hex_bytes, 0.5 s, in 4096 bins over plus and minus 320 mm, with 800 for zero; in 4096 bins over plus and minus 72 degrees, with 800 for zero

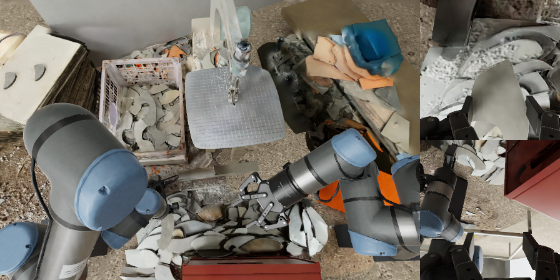R 95 633 61, -65 68 -35, 55 10 -83, 56. L -170 1023 102, 0 100 -1, 97 0 26, 58. Camera 1151, 2 92 39, 100 -2 0

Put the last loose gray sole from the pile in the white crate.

8008008008008008005B486879D4D4800800800C97
